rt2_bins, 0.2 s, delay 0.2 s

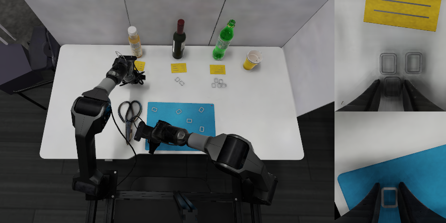R 195 104 16, 6 23 -97, 96 -27 -1, 18. L 481 220 17, 21 0 -98, -1 -100 0, 24. Camera 40 47 912, 30 -1 -95, 2 -100 1

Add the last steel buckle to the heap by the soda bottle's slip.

0 128 128 131 128 128 128 228 127 127 134 129 126 127 174
